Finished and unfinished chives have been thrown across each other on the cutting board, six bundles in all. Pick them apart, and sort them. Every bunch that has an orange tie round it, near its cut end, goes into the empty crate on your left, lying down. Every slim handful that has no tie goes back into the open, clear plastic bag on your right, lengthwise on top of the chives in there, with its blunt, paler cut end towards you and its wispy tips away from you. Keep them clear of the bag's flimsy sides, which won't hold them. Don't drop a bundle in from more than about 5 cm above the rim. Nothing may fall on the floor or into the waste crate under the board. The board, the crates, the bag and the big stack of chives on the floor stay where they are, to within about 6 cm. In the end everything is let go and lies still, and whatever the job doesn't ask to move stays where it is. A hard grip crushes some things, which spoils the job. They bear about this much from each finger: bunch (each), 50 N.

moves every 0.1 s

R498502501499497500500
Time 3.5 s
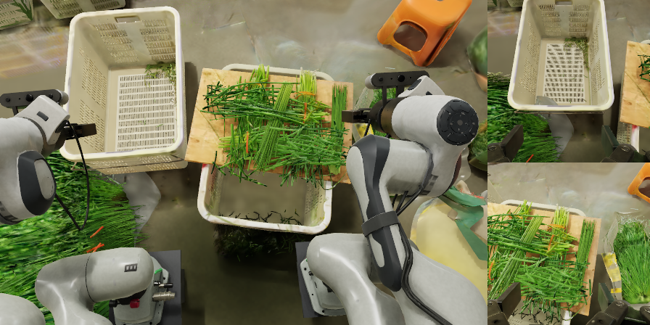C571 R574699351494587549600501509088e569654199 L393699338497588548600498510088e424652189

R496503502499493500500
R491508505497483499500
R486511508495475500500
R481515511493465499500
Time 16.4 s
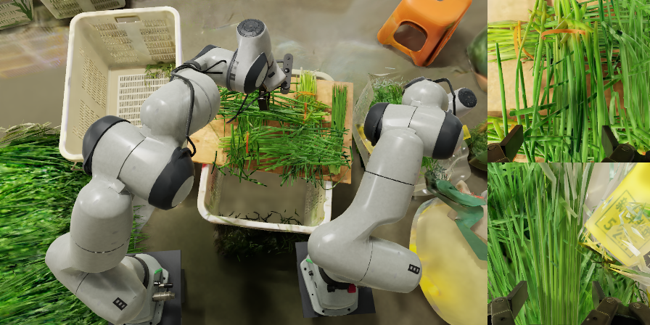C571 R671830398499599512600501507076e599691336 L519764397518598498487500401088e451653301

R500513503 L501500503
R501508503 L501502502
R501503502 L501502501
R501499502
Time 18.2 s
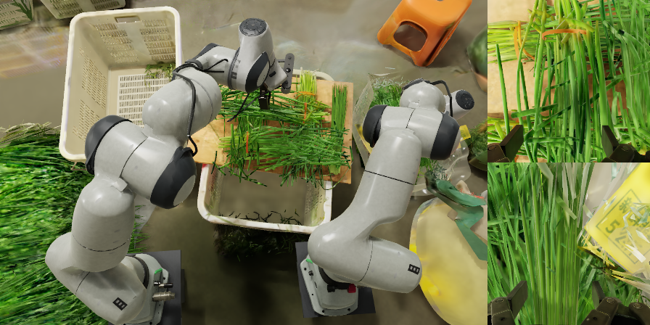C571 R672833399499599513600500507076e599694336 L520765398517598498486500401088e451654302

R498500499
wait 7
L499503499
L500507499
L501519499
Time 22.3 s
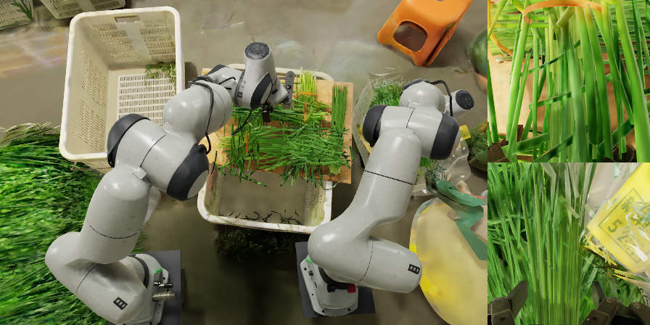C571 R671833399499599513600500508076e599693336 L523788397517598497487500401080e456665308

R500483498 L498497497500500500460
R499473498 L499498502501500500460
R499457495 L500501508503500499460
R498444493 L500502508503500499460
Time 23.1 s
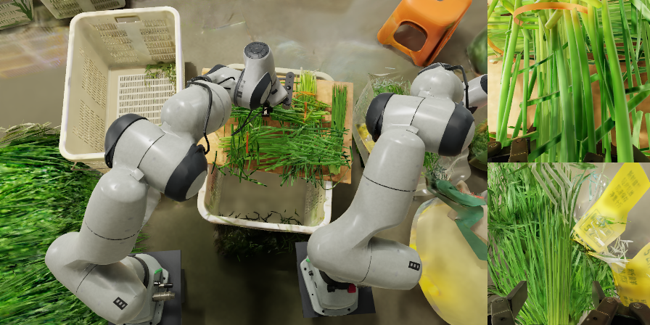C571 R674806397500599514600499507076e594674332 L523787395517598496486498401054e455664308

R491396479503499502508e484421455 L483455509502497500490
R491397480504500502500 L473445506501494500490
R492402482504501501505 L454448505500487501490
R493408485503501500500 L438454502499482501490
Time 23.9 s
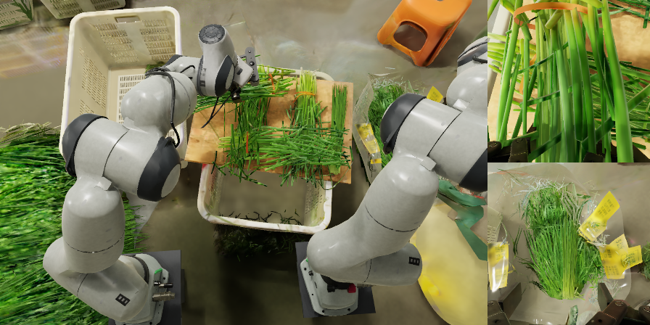C571 R672753387496598520600502509087e586641308 L489772407517598507521504402054e443650303

R503483501 L410491506500465499490
R504491503 L413489507500465499490
R504495505500501497500 L415487507500465499490
R505495505500501497500 L416486509500466499490
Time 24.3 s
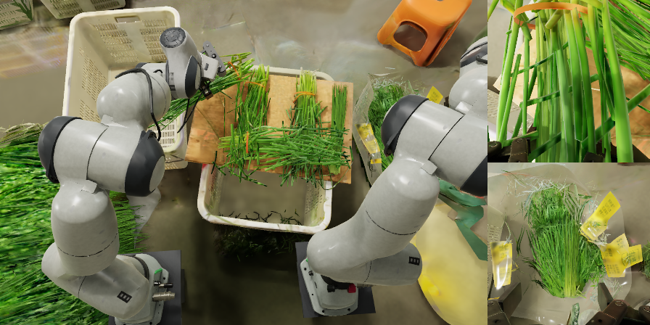C571 R671751386495598520600503509087e586640306 L463774411513598514550505413054e437646302

R506494506500502497500 L417486510500466499490
R506493506500502497500 L418487511500466499490
R506493505 L418488512501465499490
R505494504 L419488513501465499490
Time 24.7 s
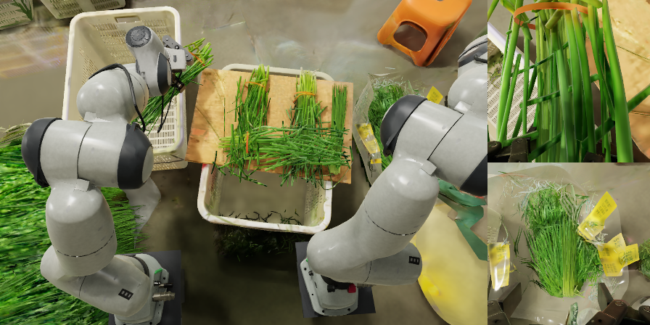C571 R672750387498598519600501508087e586640306 L432773415506598519579507439054e430645303

R504496503 L420491515501466499490
R503499501 L421494516501467500490
R501500501 L425502518501469500490
R501501500 L429511521501470500490
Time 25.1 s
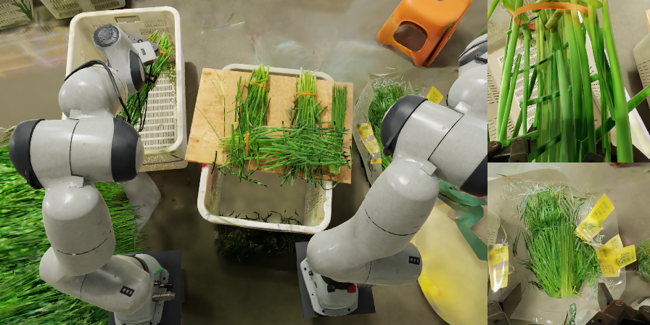C571 R672749387498598520600500508087e586640306 L405772417499598521594508468054e426646305

L436522523501473501490
L441531526500476501490
L449542526500479502490
L454550525500482501490
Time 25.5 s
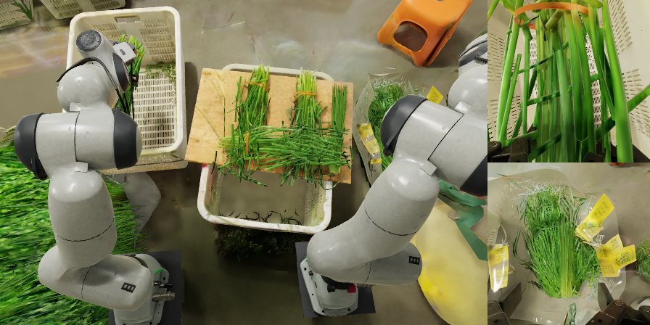C571 R672749387498598520600500508087e586640306 L386782419493598520599509491054e422653312

L461560523501485502490
L467567521501488501490
L475576519501491501490
L481582518501493500490
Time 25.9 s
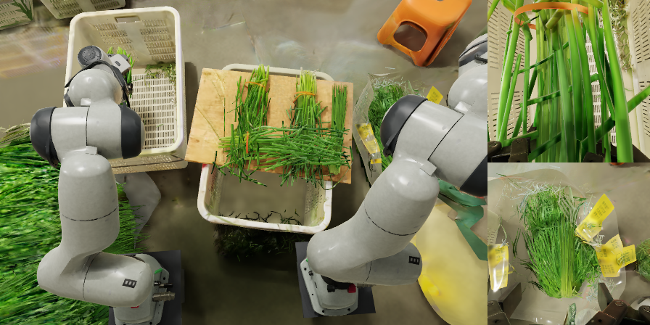C571 R672749387498598520600500508087e586640306 L374803420489597519599511502054e419668322

L484587518501494500490
L485589518501495500490
L485588518501495500490
L485586519501496500490
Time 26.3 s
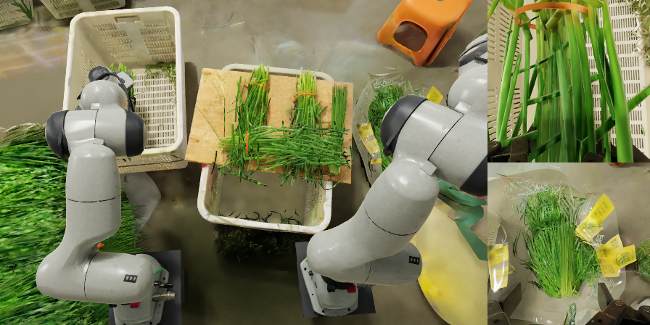C571 R672749387498598520600500508087e586640306 L368829419487597518599512506054e414688329

L486579519502496499490
L487574519502496499490
L489565519502497499490
L491558519502497500490
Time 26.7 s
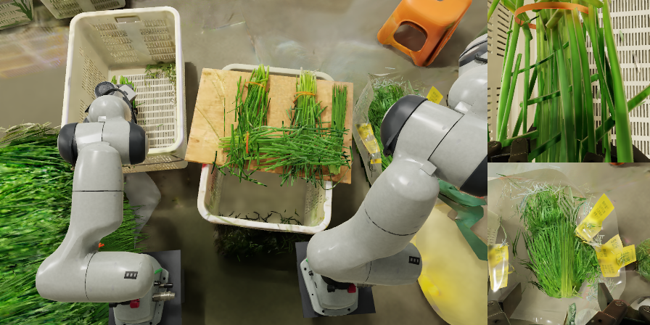C571 R672749387499598520600500508087e586640306 L364850419487597518599512509054e409707332

L493550519
L495544517
L497535515
L497529513500499500490
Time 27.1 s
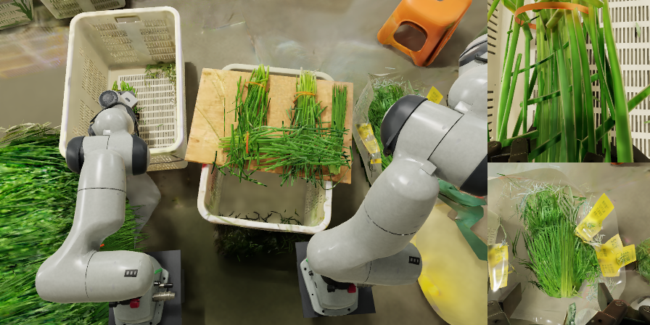C571 R673749387498598520600500508087e586640306 L361864421486597520599512511054e406724329

L497520512
L498513511
L500506510498500501521
L501502508498500501521
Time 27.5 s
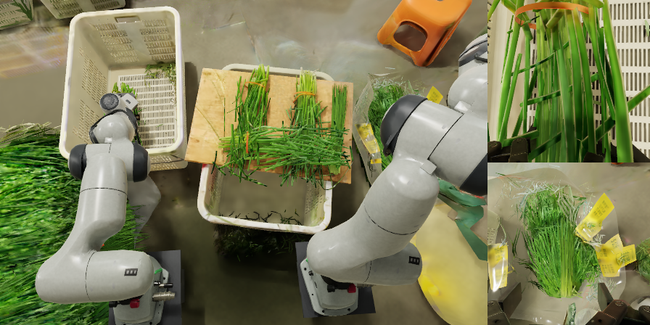C571 R673750387498598520600500508087e586640307 L360870422487597521599511512057e404732327

L501499507498500501521
L502499505498500501515
L502501502497500501500
L503504498496500501500
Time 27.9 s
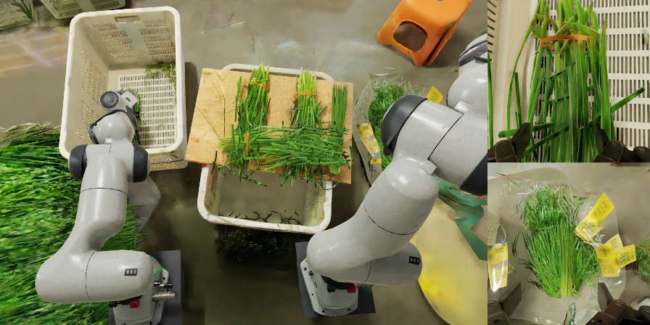C571 R673750387498598520600500508087e586640307 L360868425486597522599512512075e404733326

L503505497497500500500
L502505498
L501505499
L500504499
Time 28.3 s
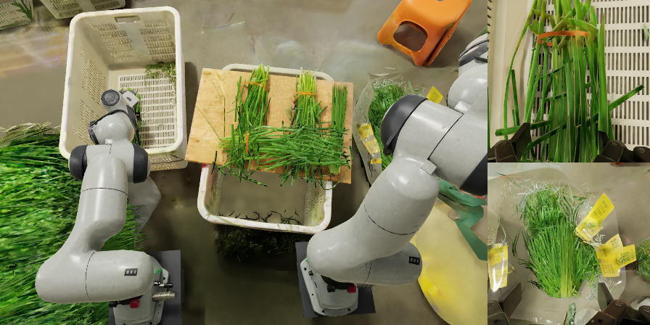C571 R673750387498598520600500508087e586640307 L360869424486597519599512512075e404733326

L500502500
hold
hold
L499498501
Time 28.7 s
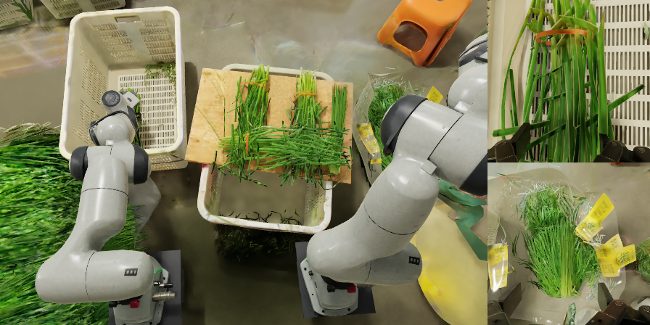C571 R673750387498598520600500508087e586640307 L361870424486597519599512512075e404734326

hold
hold
hold
hold
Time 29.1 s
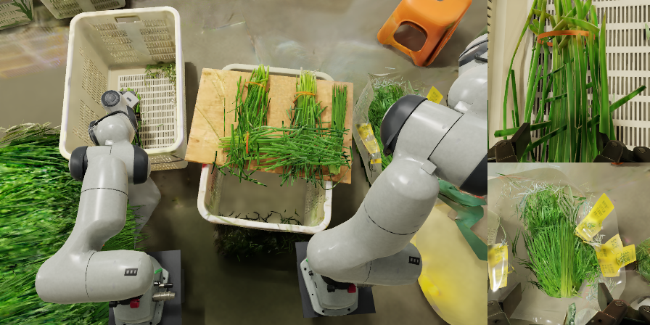C571 R673750387498598520600500508087e586640307 L360870424486597519599512512075e404734326

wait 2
L501496499
L501493499
L503482499
L504472498
L510455496
L517442492
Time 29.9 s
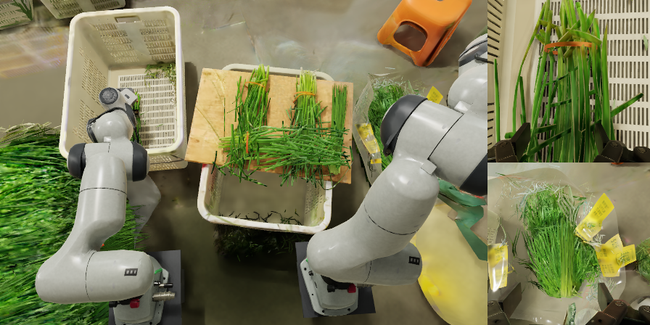C571 R673750387498598520600500508087e586640307 L359864426485597521598512513075e404728328

L531427487498501498500
L542415482497502497500
L551407477497502496500
L555403473497502495500
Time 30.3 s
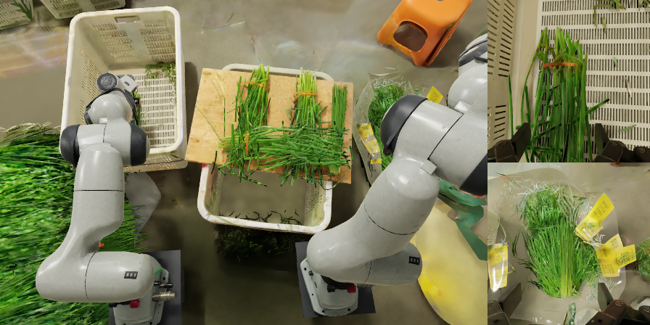C571 R673750387498598520600500508087e586640307 L367842430487597522599511513075e410706331

L557402469497502495500
L556404467497502495500
L555406465497502495500
L553407465496502495500
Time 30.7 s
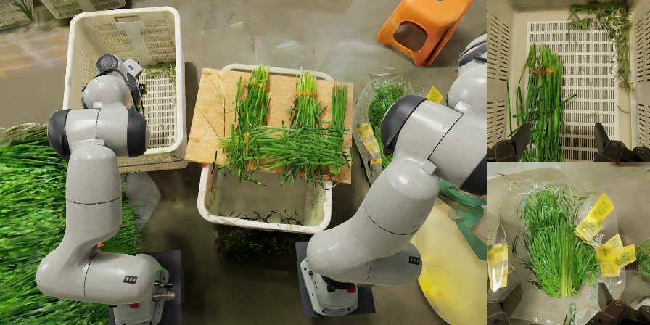C571 R673750387498598520600500508087e586640307 L381819430491597523599507511075e417683328

L552411464496503496500
L552415464497504496500
L556424461497508497500
L560431458497511497500
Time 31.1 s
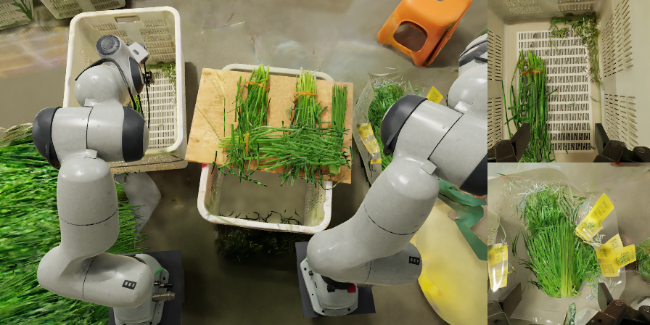C571 R673750387498598520600500508087e586640307 L398791426496597522600503504075e423661317

L565441454497516497500
L568448452497520498500
L573457448498525498500
L578464445498530498500
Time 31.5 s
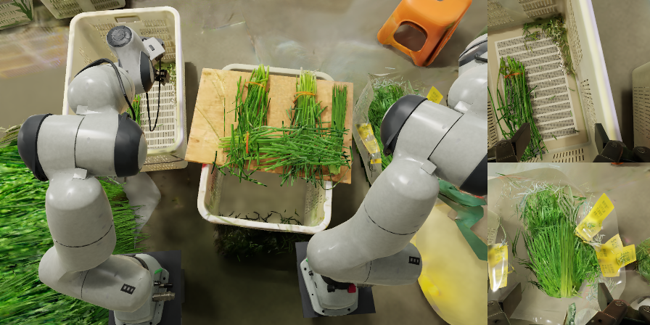C571 R673750387498598520600500508087e586640307 L418776419501598521599502485075e426648307

L582472441498535498505
L584478438498538499505
L585482436498541500506
L586484435498542500500
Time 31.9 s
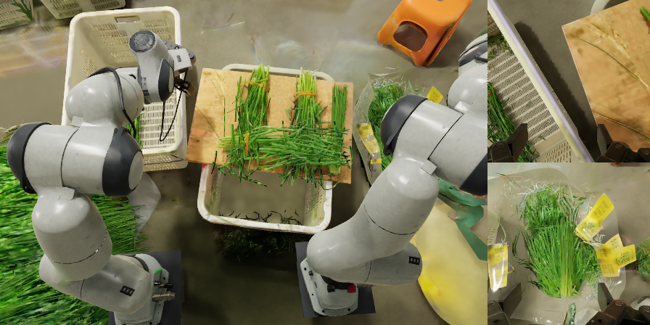C571 R673750387498598520600500508087e586640307 L444770408509598518587501451080e428641298

L586485436498543500500
L585484437499544500500
L583484438499544500500
L582484438500544501500
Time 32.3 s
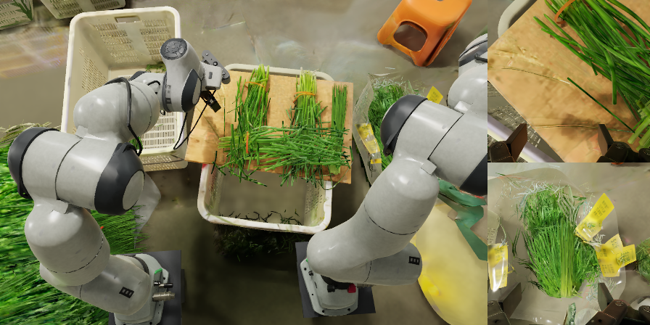C571 R673750387498598520600500508087e586640307 L468768396515598512563500422081e431638292

L581485439500543501505
L581485440500543501505
L581486441500543501506
L581486444500542501500
